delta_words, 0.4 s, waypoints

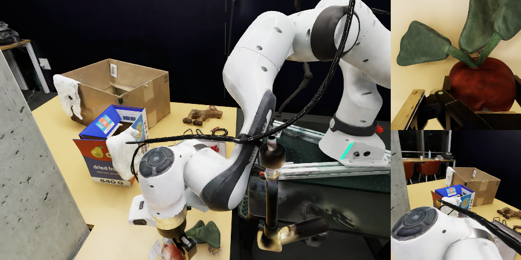R -52 619 322, 6 100 7, 71 1 -71, 75. Camera 683, 0 57 82, 100 0 0

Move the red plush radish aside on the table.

R left 21 up 14 near 12 tipnear 1 ccw 23 close 40
